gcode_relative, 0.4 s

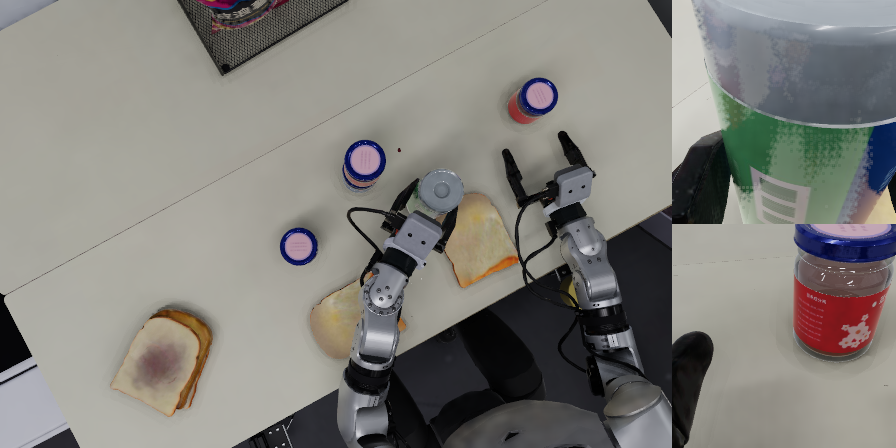R 348 -274 54, 97 -12 -22, -12 -99 0, 82. L 354 -78 131, 54 -81 -25, -83 -56 2, 60. Camera 339 91 986, 5 -2 -100, -45 -90 0

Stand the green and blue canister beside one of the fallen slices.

T1 G91 G1 X-0.5 Y-5.5 Z-1.0 A-0.2 B0.3 C-0.3 S83.4
T2 G91 G1 X16.1 Y-37.9 Z-14.8 A0.0 B0.1 C-0.2 S18.8
